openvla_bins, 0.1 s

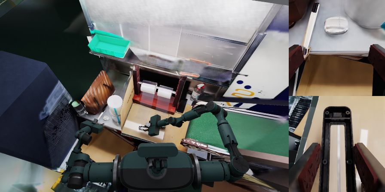R 12 259 1350, -62 33 72, 15 -84 52, 30. L -371 223 1371, 23 -11 97, 94 27 -19, 66. Camera 1369, -3 -53 -85

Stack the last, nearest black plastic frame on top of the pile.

146 120 132 128 128 128 0 128 128 128 128 128 128 194
